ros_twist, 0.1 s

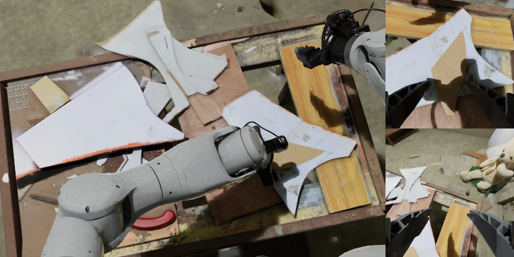R 499 -344 229, 58 22 -79, 35 -94 0, 78. L 301 -217 37, 7 -42 -91, -99 -17 0, 78. Camera 98 13 1205, 26 -5 -97, -19 -98 0

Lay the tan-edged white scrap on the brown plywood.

right_twist: {linear: {x: 0.000, y: 0.000, z: 0.000}, angular: {x: 0.00, y: 0.00, z: 0.00}}
right_gripper: {position: 0.079}
left_twist: {linear: {x: -0.011, y: 0.120, z: 0.167}, angular: {x: 0.00, y: 0.00, z: 0.00}}
left_gripper: {position: 0.079}
